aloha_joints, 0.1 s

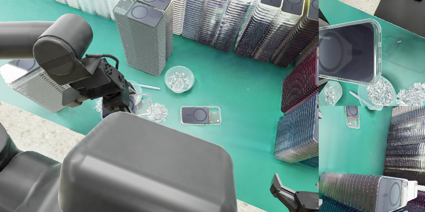R joints 54 -8 -41 -160 -23 48 31, 255 -322 209, 78 23 -58, 28 -96 0, 107. L joints -75 69 -75 -139 -71 -71 -28, 277 160 200, 17 -33 -93, 87 49 -1, 75. Camera 55 -17 854, 35 15 -92, 38 -92 0
[-1.306, 1.197, -1.305, -2.432, -1.240, -1.237, -0.485, 0.70, 0.943, -0.140, -0.721, -2.787, -0.398, 0.843, 0.549, 1.00]

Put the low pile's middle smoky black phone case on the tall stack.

[-1.330, 1.339, -1.265, -2.507, -1.202, -1.236, -0.456, 0.58, 0.943, -0.140, -0.721, -2.787, -0.398, 0.843, 0.549, 1.00]
